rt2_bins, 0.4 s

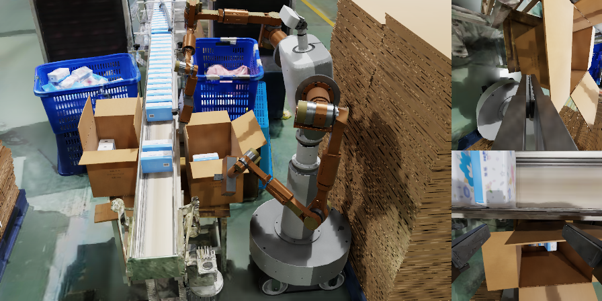R 493 -80 475, 28 -2 -96, 3 -100 3, 84. L 317 145 312, 17 -65 -74, -11 -76 64, 0. Camera 458 1622 1490, -9 -82 -56, -99 10 0

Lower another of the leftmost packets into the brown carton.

0 202 166 121 122 127 123 0 128 128 128 128 128 128 255
